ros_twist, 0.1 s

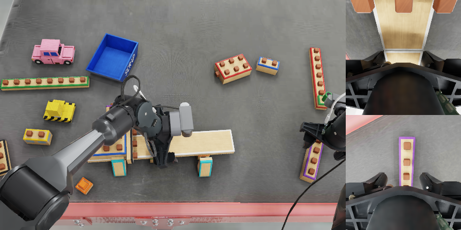R 293 -430 64, 1 -3 -100, 42 91 -2, 60. L 325 -38 38, 2 -39 -92, 100 4 0, 63. Camera -6 -4 840, 46 -5 -88, -4 -100 3

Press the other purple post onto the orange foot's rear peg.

right_twist: {linear: {x: 0.007, y: 0.003, z: -0.001}, angular: {x: 0.00, y: 0.00, z: 0.00}}
right_gripper: {position: 0.061}
left_twist: {linear: {x: 0.000, y: 0.000, z: -0.004}, angular: {x: 0.00, y: 0.00, z: 0.00}}
left_gripper: {position: 0.022}
